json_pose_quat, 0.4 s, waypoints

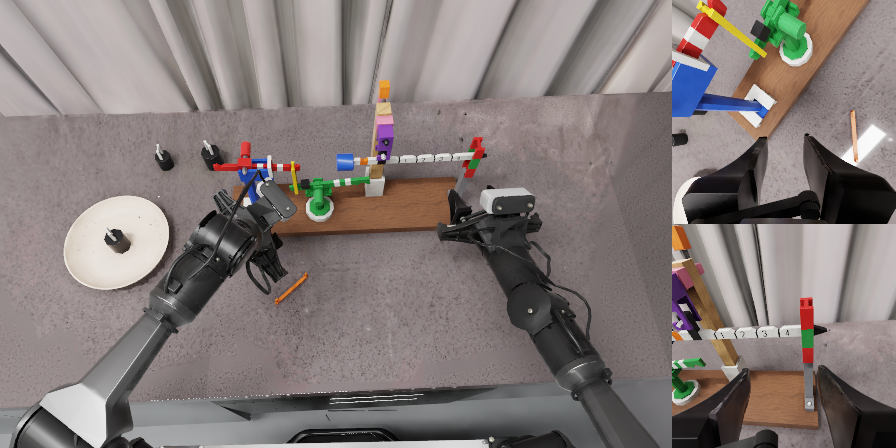R 379 -218 192, 94 16 -30, 13 -99 -11, 56. L 345 127 145, 49 -5 -87, -73 -58 -37, 30. Camera 2 9 852, 45 -1 -89, -3 -100 0
{"right": {"position": [0.379, -0.218, 0.192], "rotation": [0.083, -0.805, -0.021, -0.587], "gripper": 0.056}, "left": {"position": [0.345, 0.127, 0.145], "rotation": [0.093, -0.857, 0.449, -0.235], "gripper": 0.030}}

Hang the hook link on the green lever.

{"right": {"position": [0.367, -0.254, 0.206], "rotation": [0.076, -0.842, 0.003, -0.534]}, "left": {"position": [0.318, 0.138, 0.108], "rotation": [0.024, -0.891, 0.421, -0.169]}}
